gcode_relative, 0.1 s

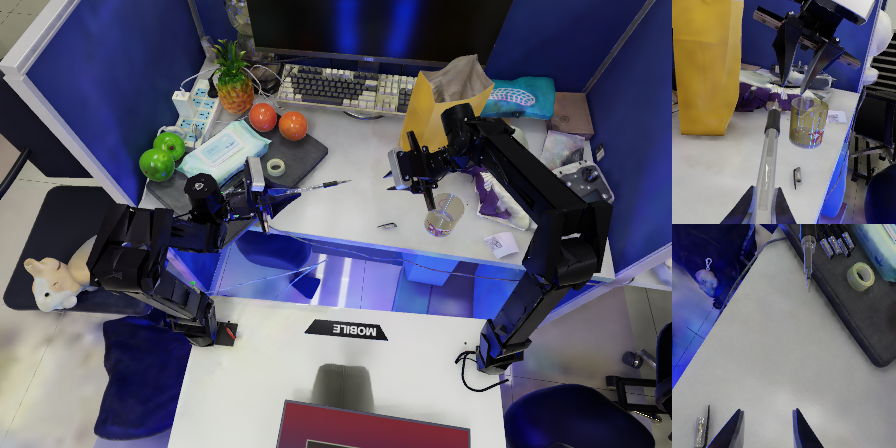R 325 -70 175, -2 75 -66, 87 33 36, 23. L 275 135 178, 33 -94 0, -94 -33 8, 8. Camera -176 14 894, 47 3 -88, 9 -100 1

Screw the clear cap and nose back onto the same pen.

T1 G91 G1 X-0.8 Y-8.5 Z-8.1 A-3.5 B1.5 C-0.8 S23.7
T2 G91 G1 X0.0 Y0.0 Z0.0 A-3.6 B10.4 C-0.1 S0.0
